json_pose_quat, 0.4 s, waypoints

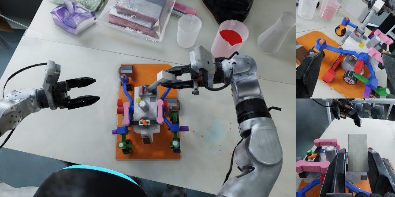R 332 -46 202, -16 96 -22, 99 16 0, 20. L 297 136 155, 41 -90 -15, -78 -43 46, 73. Camera 83 -44 682, 37 6 -93, 16 -99 0
{"right": {"position": [0.332, -0.046, 0.202], "rotation": [0.476, -0.505, -0.596, -0.404], "gripper": 0.020}, "left": {"position": [0.297, 0.136, 0.155], "rotation": [0.474, 0.717, -0.244, 0.450], "gripper": 0.073}}

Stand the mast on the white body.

{"right": {"position": [0.333, -0.045, 0.189], "rotation": [0.474, -0.507, -0.595, -0.405], "gripper": 0.005}, "left": {"rotation": [0.473, 0.717, -0.244, 0.450], "gripper": 0.074}}
